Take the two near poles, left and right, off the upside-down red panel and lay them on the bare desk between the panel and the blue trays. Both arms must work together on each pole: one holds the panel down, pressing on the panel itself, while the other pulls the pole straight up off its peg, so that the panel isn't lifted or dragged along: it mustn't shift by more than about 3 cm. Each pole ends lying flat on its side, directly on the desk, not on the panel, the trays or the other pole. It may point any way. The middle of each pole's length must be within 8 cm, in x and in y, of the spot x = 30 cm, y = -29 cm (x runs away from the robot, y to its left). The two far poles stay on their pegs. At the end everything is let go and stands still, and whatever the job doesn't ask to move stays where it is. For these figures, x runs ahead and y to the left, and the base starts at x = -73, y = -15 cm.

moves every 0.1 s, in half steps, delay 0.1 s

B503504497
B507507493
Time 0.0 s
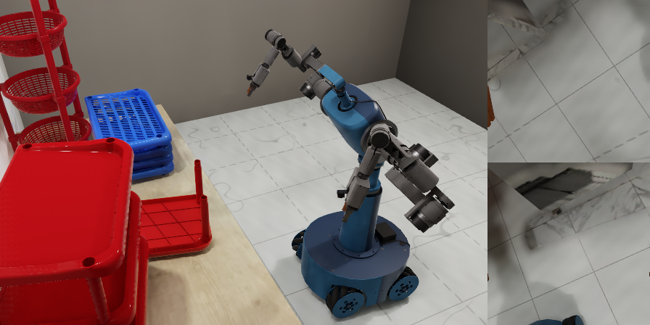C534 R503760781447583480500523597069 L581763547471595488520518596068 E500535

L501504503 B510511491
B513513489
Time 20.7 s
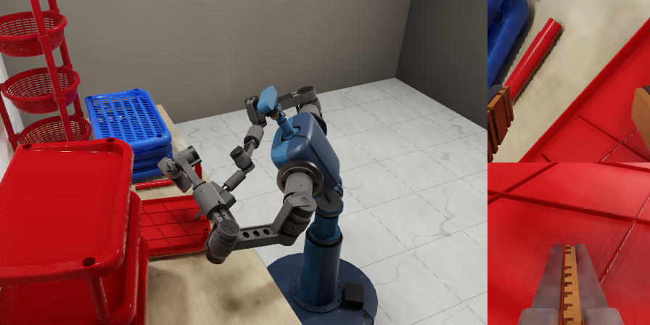C534 R447799585431537438433499574000 L430769610493569572574553457051 E500535

L538486497522486459505
L535488499520486457505
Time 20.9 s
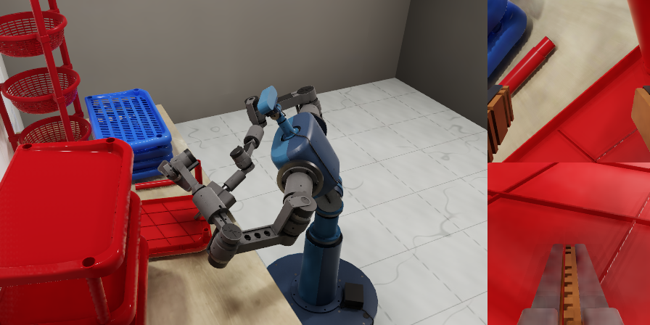C534 R447799585431537438433499574000 L434767609499563577583544465053 E500535

L535490501520488457500
L537490501520488457500
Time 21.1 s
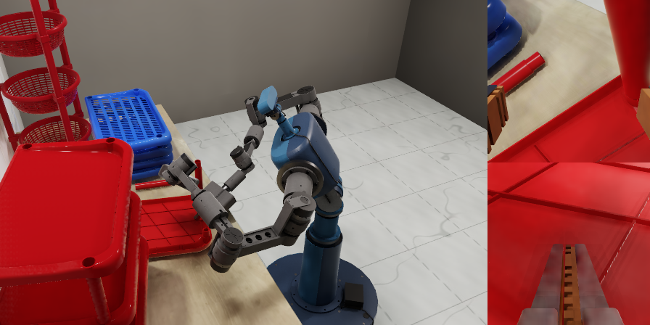C534 R447799585431537438433499574000 L439765609506555583592529474056 E500535

L535490501520486459500
L531492502519488462500
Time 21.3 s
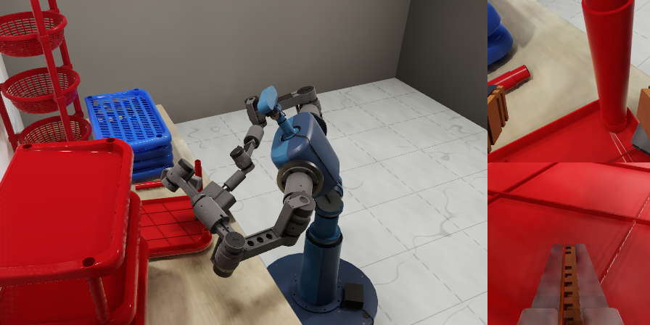C534 R447799585431537438433499574000 L442764609509549586596519479056 E500535

L524494499515490471500
L520494500512492477500
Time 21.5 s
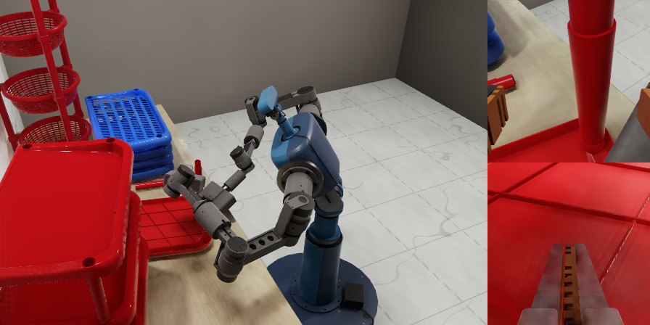C534 R447799585431537438433499574000 L445764609512542590598508483056 E500535

L510496500506496487500
hold
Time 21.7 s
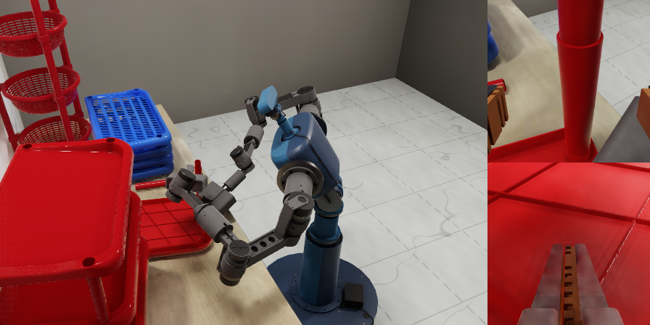C534 R447799585431537438433499574000 L447763609512538592599502486056 E500535

hold
hold
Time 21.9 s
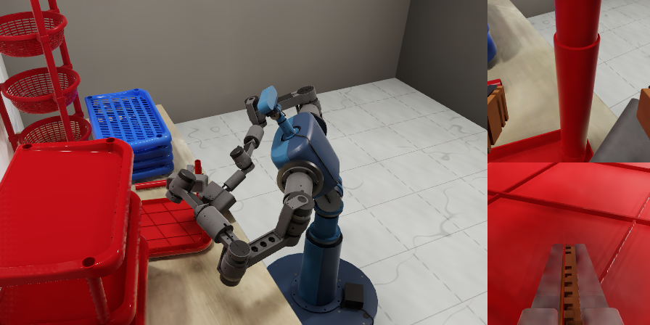C534 R447799585431537438433499574000 L447763610513538592599500486056 E500535

hold
L503510518
L507518535
L509524547
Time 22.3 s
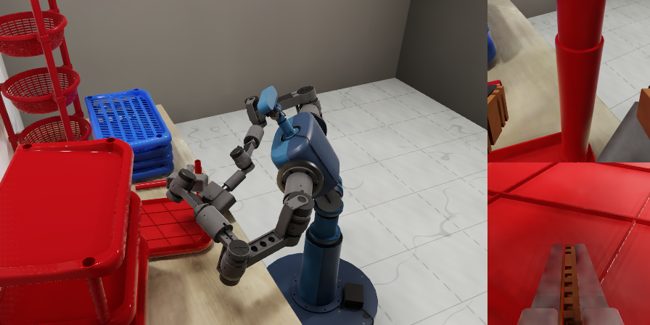C534 R447799585431537438433499574000 L447764613512538592599500486056 E500535

L511526555502500500500
L509522547502500500491
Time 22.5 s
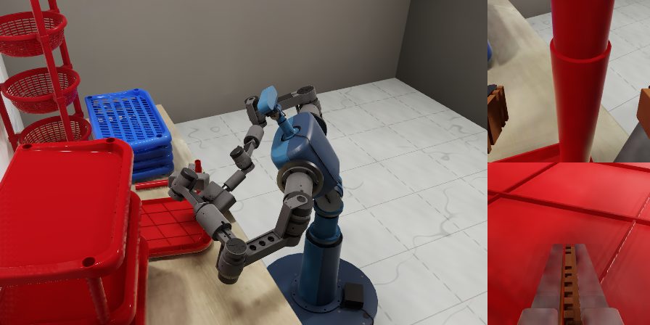C534 R447799585431537438433499574000 L448766617512537592599500487056 E500535

L507518537500500500491
L502510520500500500460
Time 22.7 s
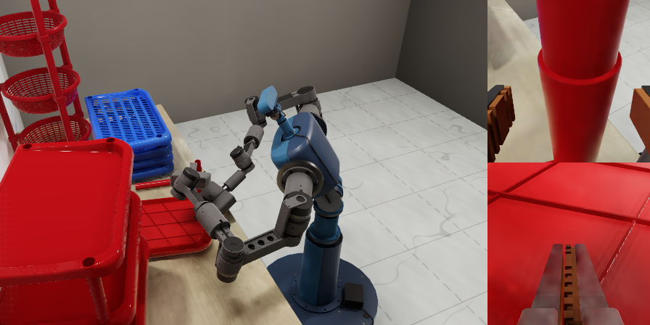C534 R447799585431537438433499574000 L449768622512537592599500486049 E500535

L501502504500500500460
L500500498500500500472
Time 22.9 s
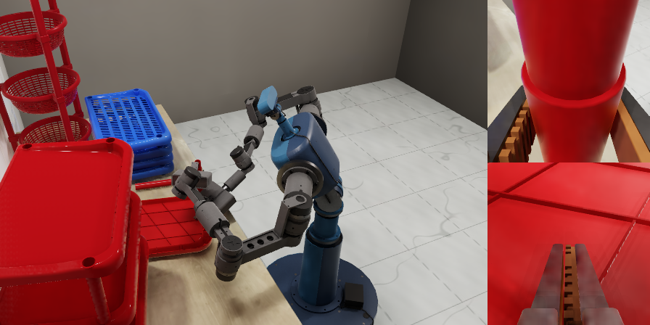C534 R447799585431537438433499574000 L450769624513537592599500486028 E500535

L500500500500500500472
L500500500500500500472
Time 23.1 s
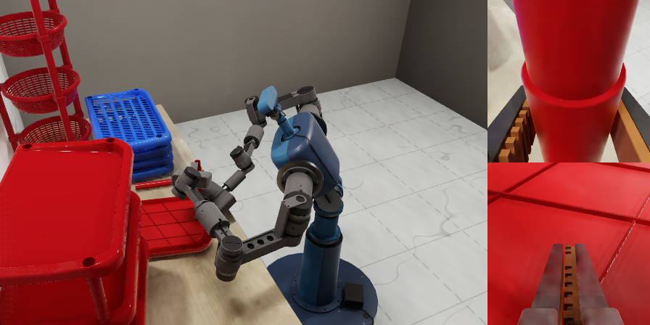C534 R447799585431537438433499574000 L450769624513537592599500486028 E500535

L500494500
L500486500
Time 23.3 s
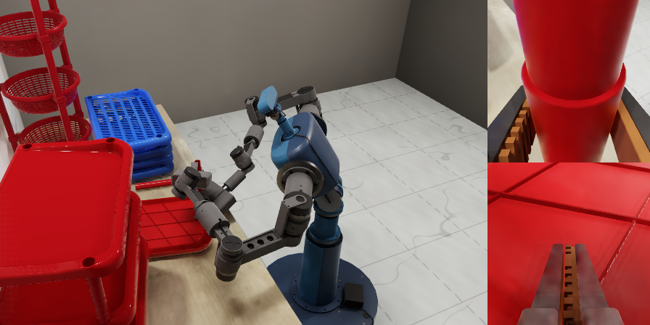C534 R447799585431537438433499574000 L450769624513537592599500486028 E500535

L500472500
L500460500
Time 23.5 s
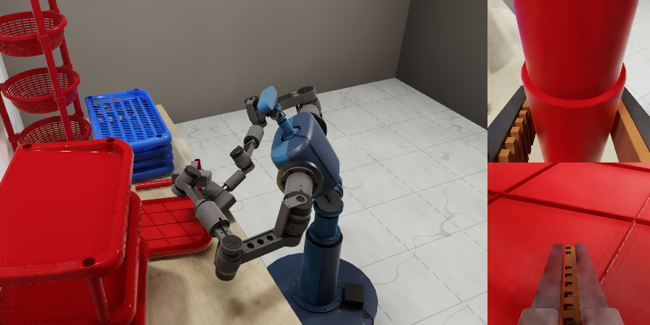C534 R447799585431537438433499574000 L450766624513537592599500486028 E500535

L500454500
L500454498
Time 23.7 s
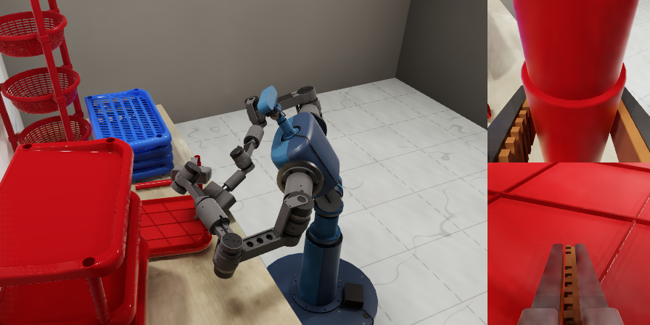C534 R447799585431537438433499574000 L450761624513537592599500486028 E500535

L500464498
L498476500
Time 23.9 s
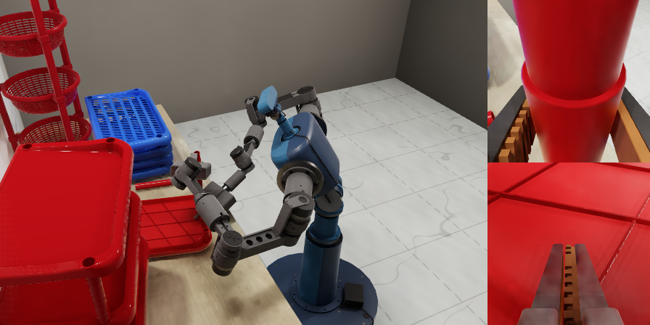C534 R447799585431537438433499574000 L450758623513537592599500486028 E500535

L500488500
hold
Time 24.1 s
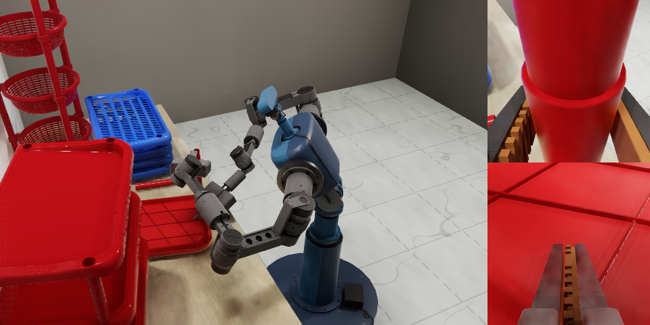C534 R447799585431537438433499574000 L449756623512537592599500486028 E500535

hold
hold
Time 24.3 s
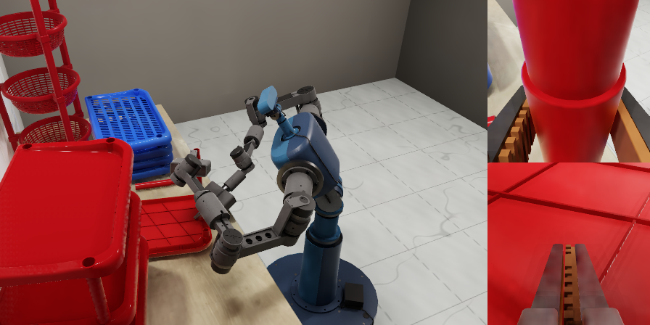C534 R447799585431537438433499574000 L449756623512537592599500486028 E500535

R502484502500500500514 L486504501494506509490
R507466505500500500506 L474508503487510519490
R520452506503502495534 L462514505481516528490
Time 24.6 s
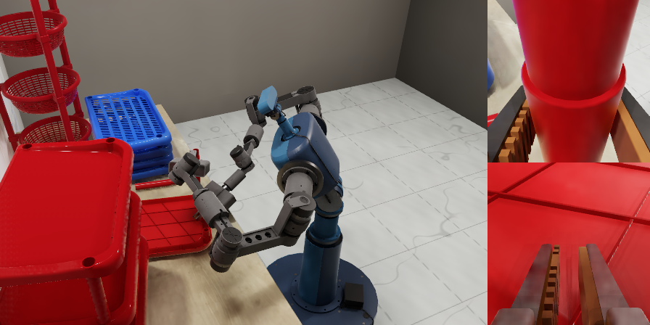C534 R448796585431538438433500574006 L447756623513542590598506483028 E500535

R532448506507506493537 L454516505476520533490
R531458504507506495540 L450516506472520536490
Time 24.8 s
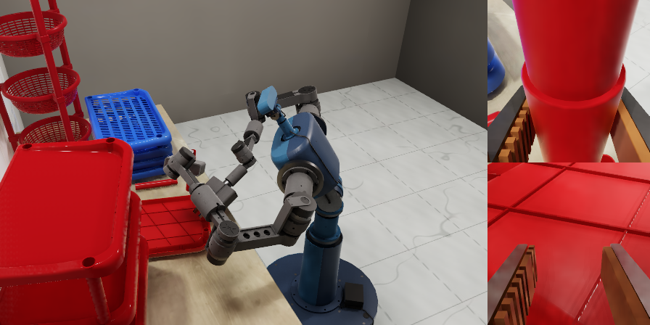C534 R450792587431541440435500576035 L443758623513549586596514477028 E500535

R525472501505504495526 L451516508472522536490
R512486500502502498507 L451516508472522536490
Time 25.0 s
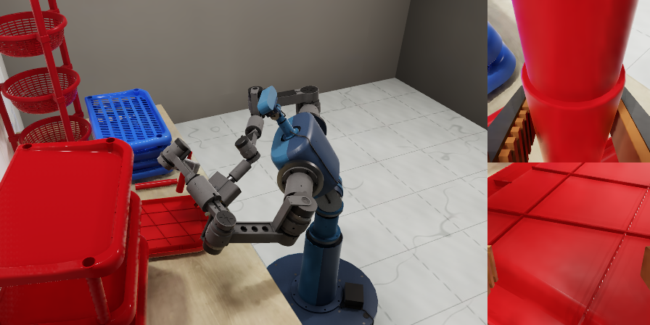C534 R453788587431544443436500577064 L437759623512559580592524468028 E500535

R504494499 L451518508474522536490
L452520507474522536490
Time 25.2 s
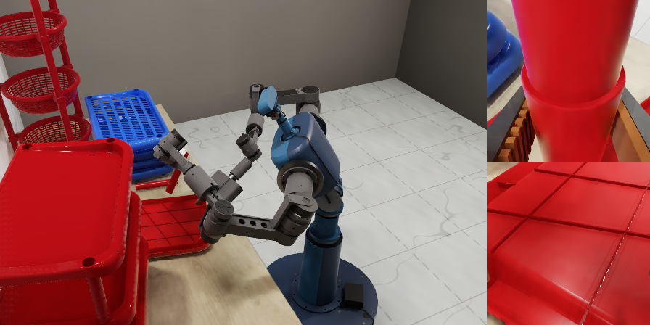C534 R454787587431544443437500577068 L432761624510568572585533458028 E500535

L454522507472520536490
L461532508473520538490
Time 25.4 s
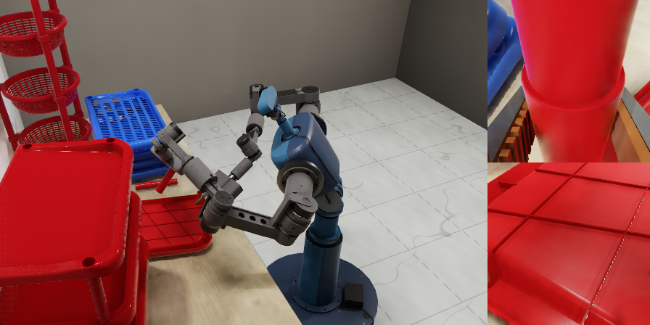C534 R454787587431544443437500577068 L426763624505576565576539448028 E500535

L465538511473522538490
L472548512472522536490
